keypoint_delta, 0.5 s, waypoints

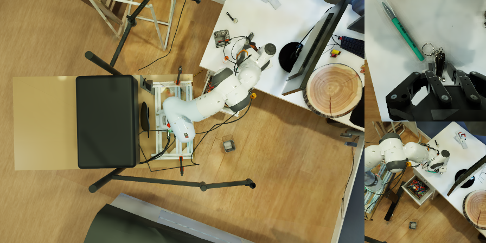R 444 1960 399, -1 100 0, 36 0 93, 35. Camera 1982, -2 100 0, 100 2 0

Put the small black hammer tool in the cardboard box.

R503508501505501498502501499
